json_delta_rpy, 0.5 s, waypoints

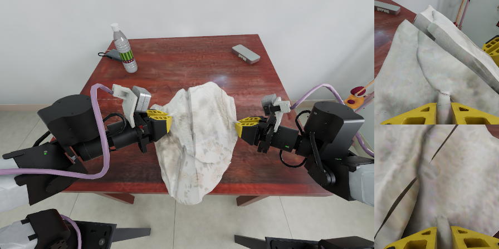R 295 -136 147, 48 84 -24, 79 -54 -30, 9. L 269 63 203, 59 -77 -23, -74 -63 23, 9. Camera 49 -17 502, 57 7 -82, 7 -100 -4

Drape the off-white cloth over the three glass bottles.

{"right": {"position": {"x": 4.2, "y": -3.8, "z": 1.9}, "rotation": {"roll": 0.0, "pitch": -0.6, "yaw": -1.4}, "grip": 0.00}, "left": {"position": {"x": 2.3, "y": -0.1, "z": -5.3}, "rotation": {"roll": 0.5, "pitch": 0.7, "yaw": 0.4}, "grip": 0.00}}
